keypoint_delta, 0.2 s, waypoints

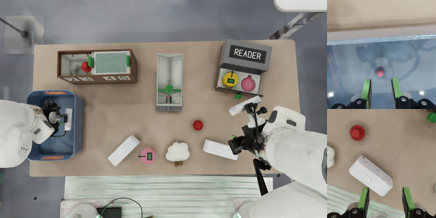R 239 608 -36, -3 100 8, 91 0 42, 44. L -444 788 21, 0 100 0, 1 0 -100, 28. Camera 845, -1 100 8, 100 1 0

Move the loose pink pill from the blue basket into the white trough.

R501501501495499498504499502 L498522502504500495504500505
